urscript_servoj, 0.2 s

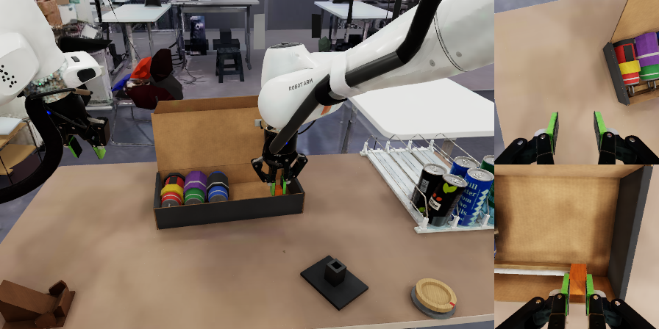R joints 11 23 22 -102 -9 123 30, 554 -80 65, 0 0 -100, 10 -99 -1, 22. L joints -52 -23 42 -136 21 136 -12, 528 336 202, 33 -7 -94, -19 -98 0, 45. Camera -149 53 564, 85 -7 -52, -8 -100 0
servoj([0.1925, 0.3971, 0.3874, -1.7737, -0.1573, 2.1381, 0.5316]) # right
rq_move(188) # right
servoj([-0.9075, -0.4038, 0.7291, -2.3675, 0.3742, 2.3783, -0.2146]) # left
rq_move(119) # left

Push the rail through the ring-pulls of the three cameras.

servoj([0.2072, 0.4096, 0.3874, -1.7539, -0.1611, 2.1267, 0.5460]) # right
rq_move(255) # right
